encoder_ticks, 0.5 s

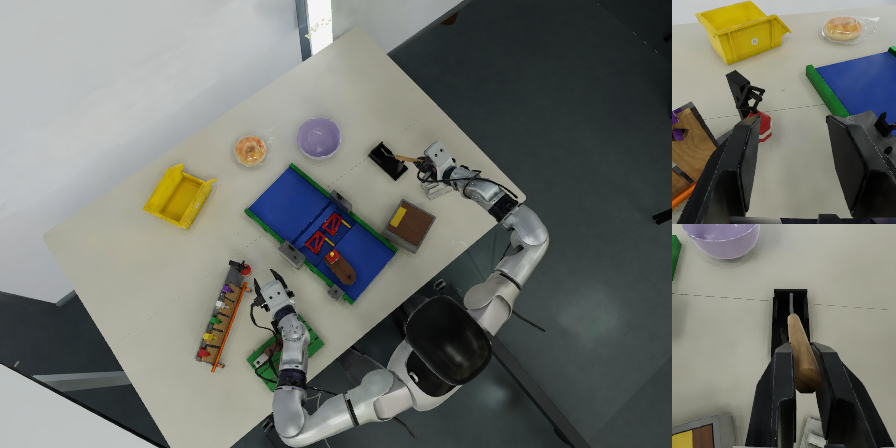R joints -46 -88 40 9 90 27 4, 384 -312 142, 83 9 -56, 11 -99 0, 12. L joints -52 85 -64 -21 -88 -4 32, 382 197 138, 95 -11 -31, -14 -99 -6, 40. Camera 117 177 1215, 24 -18 -95, -61 -79 0
1527,1047,2503,2152,3077,2359,2090,12,1452,3011,1319,1805,1044,2004,2409,40

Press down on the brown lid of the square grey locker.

1539,1116,2522,2196,3028,2317,2092,0,1452,3011,1319,1805,1044,2004,2409,40
